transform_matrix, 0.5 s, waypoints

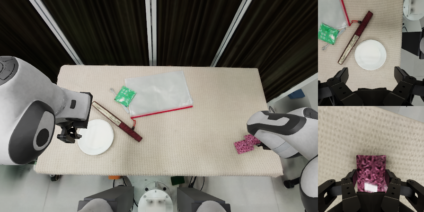R 350 -494 38, -2 2 -100, -96 -29 2, 51. L 337 249 317, 3 1 -100, -100 2 -3, 85. Camera 187 -7 874, 36 -1 -93, 2 -100 1
right matrix: 0.292 -0.956 -0.022 0.350 -0.956 -0.293 0.018 -0.494 -0.023 0.016 -1.000 0.038; gripper: 0.051
left matrix: -0.025 -0.999 0.029 0.337 -1.000 0.025 0.009 0.249 -0.010 -0.029 -1.000 0.317; gripper: 0.085

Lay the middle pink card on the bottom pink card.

right matrix: 0.281 -0.960 0.000 0.317 -0.960 -0.281 -0.004 -0.449 0.004 0.001 -1.000 0.032
